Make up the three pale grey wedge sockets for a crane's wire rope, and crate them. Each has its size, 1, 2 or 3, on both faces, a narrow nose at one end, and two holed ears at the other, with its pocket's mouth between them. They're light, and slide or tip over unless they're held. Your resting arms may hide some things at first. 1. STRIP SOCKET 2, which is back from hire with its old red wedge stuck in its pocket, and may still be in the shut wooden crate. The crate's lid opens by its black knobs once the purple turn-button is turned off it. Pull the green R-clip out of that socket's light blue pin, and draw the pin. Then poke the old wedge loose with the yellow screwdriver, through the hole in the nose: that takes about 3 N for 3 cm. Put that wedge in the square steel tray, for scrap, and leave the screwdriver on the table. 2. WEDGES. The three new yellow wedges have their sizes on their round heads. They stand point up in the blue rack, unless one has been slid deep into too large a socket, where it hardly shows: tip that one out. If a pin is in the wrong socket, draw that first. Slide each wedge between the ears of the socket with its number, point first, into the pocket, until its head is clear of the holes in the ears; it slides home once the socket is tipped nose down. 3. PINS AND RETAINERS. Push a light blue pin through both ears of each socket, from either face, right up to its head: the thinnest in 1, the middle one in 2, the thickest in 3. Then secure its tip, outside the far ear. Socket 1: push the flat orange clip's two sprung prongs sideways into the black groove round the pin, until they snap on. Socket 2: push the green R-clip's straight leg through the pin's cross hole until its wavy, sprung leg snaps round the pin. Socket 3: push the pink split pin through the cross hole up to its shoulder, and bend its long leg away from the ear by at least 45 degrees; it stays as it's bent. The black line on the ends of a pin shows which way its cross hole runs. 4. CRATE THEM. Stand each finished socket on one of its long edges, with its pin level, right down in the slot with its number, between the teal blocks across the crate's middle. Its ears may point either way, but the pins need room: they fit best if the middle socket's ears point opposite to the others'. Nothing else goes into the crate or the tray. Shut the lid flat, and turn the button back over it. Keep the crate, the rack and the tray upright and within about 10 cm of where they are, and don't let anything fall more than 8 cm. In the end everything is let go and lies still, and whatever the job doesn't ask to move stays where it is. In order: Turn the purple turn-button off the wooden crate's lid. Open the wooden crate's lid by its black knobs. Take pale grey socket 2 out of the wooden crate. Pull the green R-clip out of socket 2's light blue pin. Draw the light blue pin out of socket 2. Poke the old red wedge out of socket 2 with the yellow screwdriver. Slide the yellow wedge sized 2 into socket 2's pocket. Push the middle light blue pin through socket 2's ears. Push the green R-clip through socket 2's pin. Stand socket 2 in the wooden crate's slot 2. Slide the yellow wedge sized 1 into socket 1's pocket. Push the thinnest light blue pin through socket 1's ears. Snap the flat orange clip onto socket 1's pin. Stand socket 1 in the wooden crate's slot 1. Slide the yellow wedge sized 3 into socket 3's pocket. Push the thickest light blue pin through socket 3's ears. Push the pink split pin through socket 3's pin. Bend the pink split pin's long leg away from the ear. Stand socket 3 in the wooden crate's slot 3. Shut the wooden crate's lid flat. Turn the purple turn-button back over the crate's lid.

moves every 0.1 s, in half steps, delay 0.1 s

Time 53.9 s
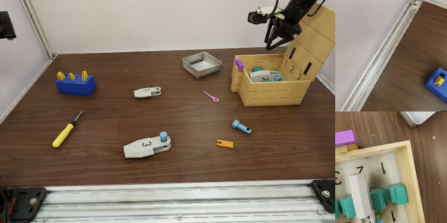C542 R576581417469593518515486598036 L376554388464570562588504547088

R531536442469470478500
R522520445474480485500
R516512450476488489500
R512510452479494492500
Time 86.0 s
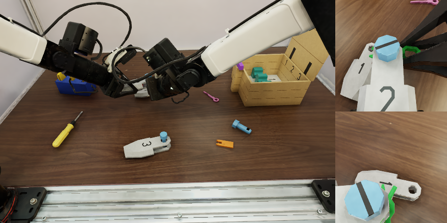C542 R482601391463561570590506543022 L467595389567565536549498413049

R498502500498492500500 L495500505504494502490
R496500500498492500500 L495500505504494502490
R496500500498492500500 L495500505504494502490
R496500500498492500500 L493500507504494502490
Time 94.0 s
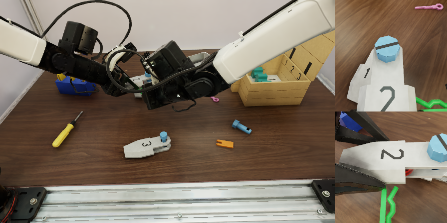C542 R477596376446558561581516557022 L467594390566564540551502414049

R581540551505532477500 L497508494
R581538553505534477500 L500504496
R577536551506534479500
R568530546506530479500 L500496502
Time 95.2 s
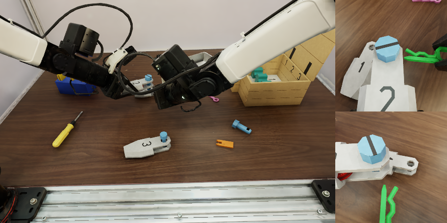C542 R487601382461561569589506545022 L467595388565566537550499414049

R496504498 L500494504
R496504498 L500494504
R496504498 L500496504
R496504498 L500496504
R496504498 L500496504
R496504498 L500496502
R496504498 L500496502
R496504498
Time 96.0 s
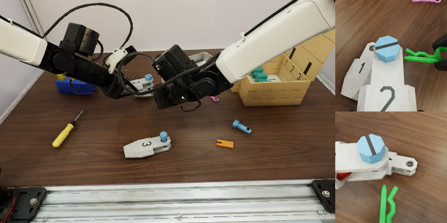C542 R487601382461561569589506545022 L467595389565566538550500413049

R496502500
R496500500
R494496501
R494496499
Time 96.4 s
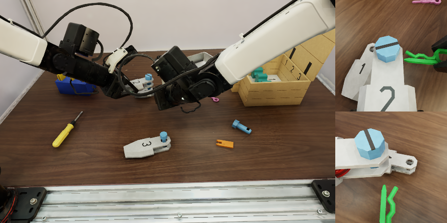C542 R487602382461561569589506545022 L467595389566565538550500413049

R496496500
R506496501500498500500
R518498500502496500500
R550502494503490496500
R581506486505482491500
R620500479506474485500
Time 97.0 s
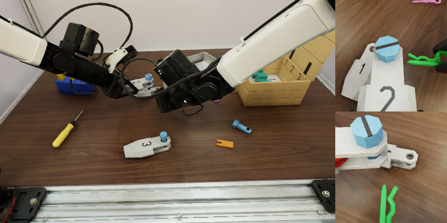C542 R491606380461563567588505547022 L467595389566565538550500413049

R633478484511470489500
R633474484511468491500
R631482480511468491500
R603502482511470491500
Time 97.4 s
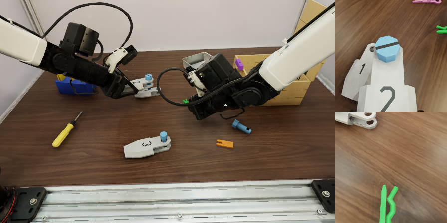C542 R514608377461567563584498555022 L467595389566565538550500413049

R580516482509470491500
R539522487509476495500
R513520492508480499500
R498506498508486503500
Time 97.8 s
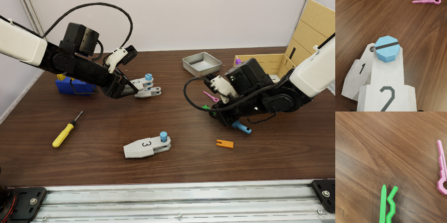C542 R528613375459569560578493562022 L467595389566565538550500413049

R496506500506490503500
R502506498504494500500
R506506497
R508504497
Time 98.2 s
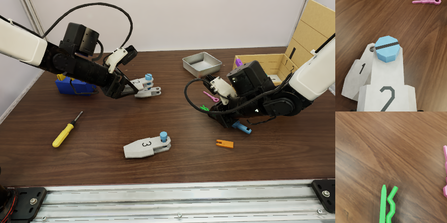C542 R526613375455566560576493564022 L467595389566565538550500413049

R508506497
R509508495
R507506495
R506504497
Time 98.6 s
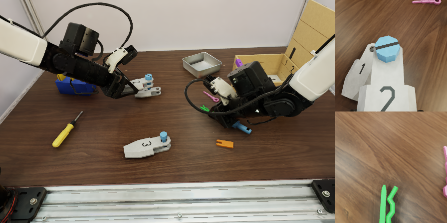C542 R527613375455566560576492565022 L467595389566565538550500413049

hold
hold
hold
hold
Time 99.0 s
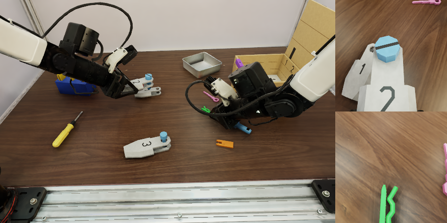C542 R527614375455566560575491566022 L467595389566565538550500413049

hold
R500500500500500500516
R500500500500500500516
R500500500500500500512
hold
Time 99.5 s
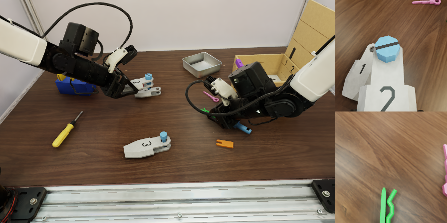C542 R527614375455566560575492566037 L467595389566565538550500414049

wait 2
R502496498
R503492496
R508476487
R513462476498500498500
R501434478500498502500
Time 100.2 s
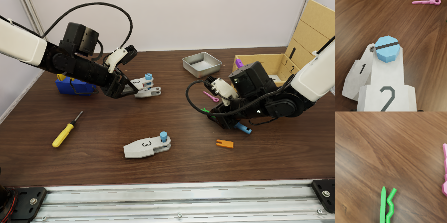C542 R528613374455566560575492566037 L467595389566565538550500414049

R486420486503498506500
R444424501504494514500
R406424519506492519500
R364420541510488529500
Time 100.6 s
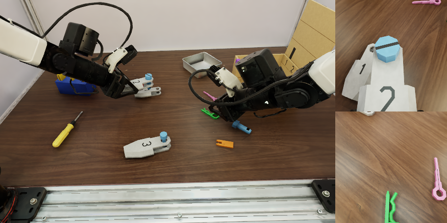C542 R525603373451563561574492567037 L467595389566565538550500414049

R343424549510486535500
R335428552511486539500
R333420552511486543500
R354418544511488541500
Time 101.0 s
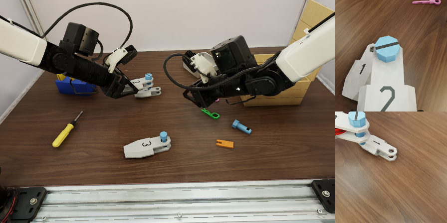C542 R505595381441554560570497571037 L467595389566565538550500414049

R373420535511490539500
R416438518508492529500
R442456507505494522500
R464468500502496516500
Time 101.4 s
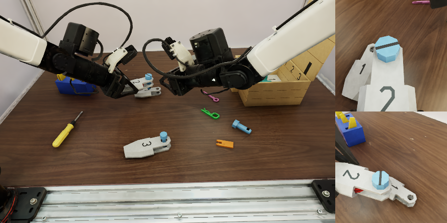C542 R490589387432543560567503574037 L467595389566565538550500414049

R470470500501498512500
R472472499501498512500
R472470499501498512500
R474472499501498510500
R474472499501498510500
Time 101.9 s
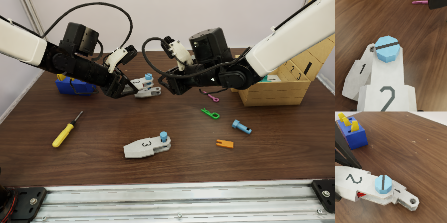C542 R489588387431542559566503575037 L467595389566565538550500414049

R478476499501500510500
R486486498501500506500
R494496499
hold
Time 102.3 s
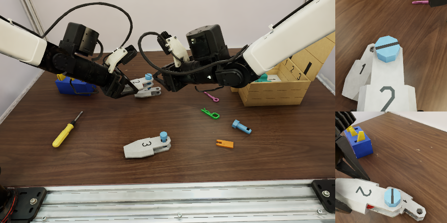C542 R486585387429538559566506575037 L467595389566565538550500414049

hold
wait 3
R497504506
R490508513
R477516527
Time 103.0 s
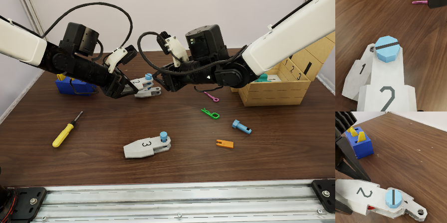C542 R485584387429538559566506575037 L467595389566565538550500414049

R466524536500502498500
R465528541
R467526540
R478522533
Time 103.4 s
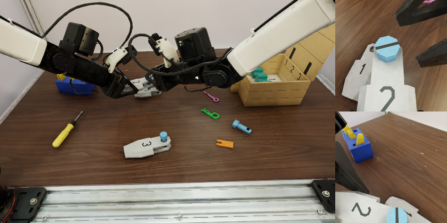C542 R479587391429538559565506575037 L467595389566565538550500414049

R485516526
R496512517
R503510512
R509510509
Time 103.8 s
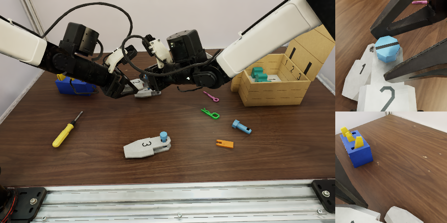C542 R475589394428537559565506575037 L467595389566565538550500414049

R511512507497502494500
R511512507497502494500
R509512507
R507508507
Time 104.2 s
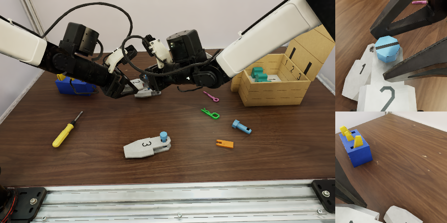C542 R475589394429538559566506575037 L467595389566565538550500414049

R504504503
hold
hold
hold
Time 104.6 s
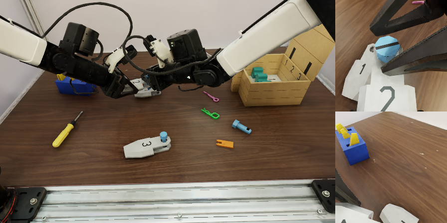C542 R476590395430539559566506575037 L467595389566565538550500414049

hold
R500500500502500500495
R500500502502500500495
R500500502500500500492
R500500502500500500492
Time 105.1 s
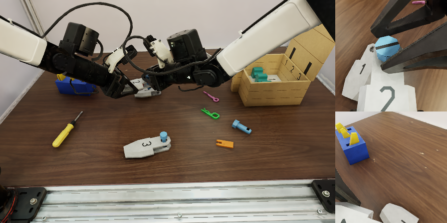C542 R476590395430539559566506575032 L467595389566565538550500414049

R500500502500500500492
R500500502502500500492
R500500502502500500492
R500500502502500500492
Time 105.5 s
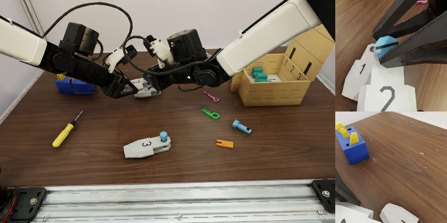C542 R476590395430539559566506575021 L467595389566565538550500414049

R500500500500500500492
R500500500500500500495
R500494500500500500495
R502486500500500500506
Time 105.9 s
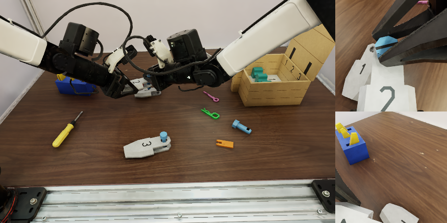C542 R476590395430539559566506575020 L467595389566565538550500414049

R502478500
R502468500
R502462500
R502454498
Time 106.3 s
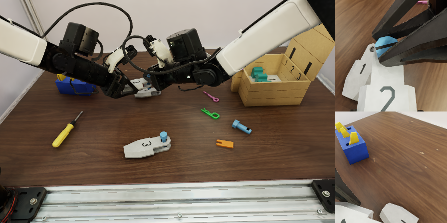C542 R476590395430540559566506575020 L467595389566565538550500414049

R504454498
R504454498
R504454498503500506500
R504454498503500506500
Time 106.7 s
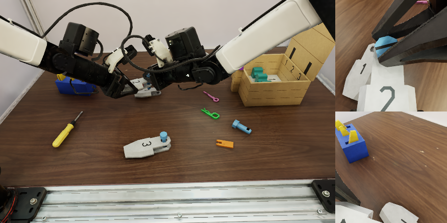C542 R476590395431542559567506574020 L467595389565565538550500414049

R504454498503500506500
R504454498503500506500
R502456498503500506500
R502464500503500506500
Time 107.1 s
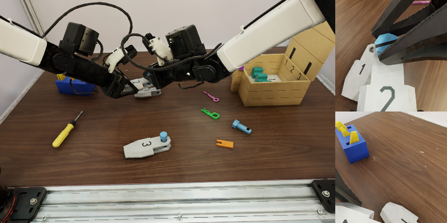C542 R476588395430542559566506575020 L467595389566565538550500413049

R500480500
R498494500
R498506500
R498508500
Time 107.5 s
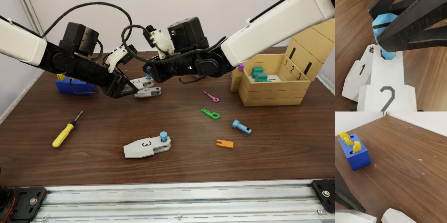C542 R477583395430539559566506575020 L467595389566565538550500413049

R498508500
R498508500
R498508500
R498508500
R498508500
R498508500
R498506500
R498502502
R498496502
R500482502
R500468502
R506462499500500496500
R510458497497500494500
R527466491492498487500
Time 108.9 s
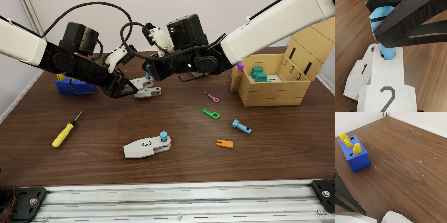C542 R476582396430540559567506574020 L467595389565565539551501414049

R540472485488498481500
R564480476478496470500 L508498497498506500490
R583496470473496459500 L510496497500508500490
R602512463465494448500 L532494482500534500490
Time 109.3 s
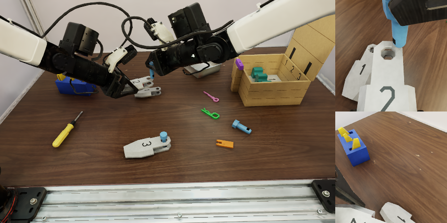C542 R481579394433548556567506574020 L467595389566565538550500413049

R618524456461490440500 L557490471502558498490
R636540445451488431500 L586496459501586494490
R649552436446486424500 L600516446499604494490
R665564428440486417500 L599544434495608495490
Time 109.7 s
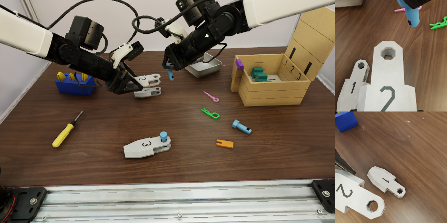C542 R495581392446571546567503574020 L474592389573564526531503405049

R673570419437484413500 L592558424493606495490
R677582414433484411500 L577564422491594493490
R679598412431484410500 L564562428491580493490
R675616412429484410500 L543552436489562493490
